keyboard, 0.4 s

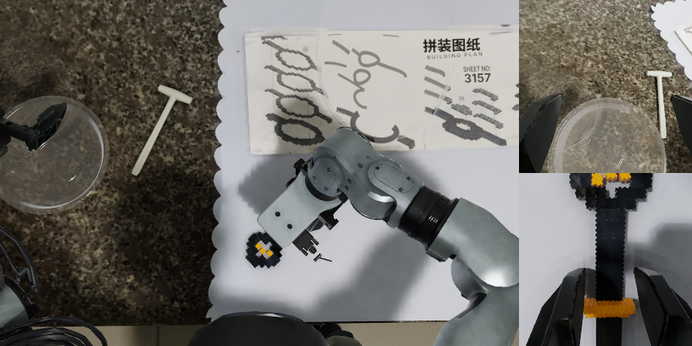R 54 854 148, -23 95 -21, -68 0 74, 33. L -266 697 257, 34 60 72, 92 -7 -38, 82. Camera 867, 0 97 23, 100 0 0

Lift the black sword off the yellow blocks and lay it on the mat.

R> x19
